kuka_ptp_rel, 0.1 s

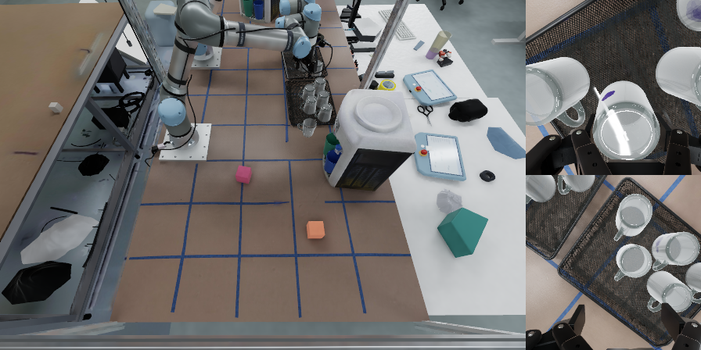R joints 105 -61 76 -109 -88 -25, 637 -49 187, 2 4 -100, 65 -76 -2, 87. L joints -82 -122 -90 -57 90 31, 674 335 73, 1 0 -100, -39 -92 0, 66. Camera 432 -1123 1004, -2 48 -88, 100 0 -2

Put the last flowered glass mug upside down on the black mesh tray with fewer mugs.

R: PTP_REL {A1 0.07, A2 0.04, A3 -0.06, A4 0.10, A5 -0.36, A6 -0.11}
R: GRIP(87.3)
L: PTP_REL {A1 0.01, A2 -0.09, A3 0.06, A4 0.03, A5 0.00, A6 -0.08}
L: GRIP(31.8)
